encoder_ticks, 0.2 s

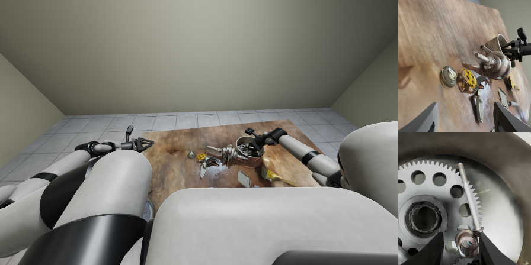R joints -14 43 -21 -88 5 42 -40, 538 -290 45, 30 26 -92, 66 -75 1, 28. L joints 11 74 4 -97 81 37 -56, 464 321 181, 47 -82 -33, -34 -51 79, 45. Torso joints 680. Base. Camera 62 60 679, 70 0 -72, -1 -100 0
1890,2533,1804,1045,2106,2529,1590,28,2169,2890,2092,943,2970,2467,1414,45,680,0,0,2048

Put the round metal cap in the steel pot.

1891,2533,1804,1044,2106,2529,1590,29,2169,2890,2092,943,2970,2467,1414,46,680,0,0,2048
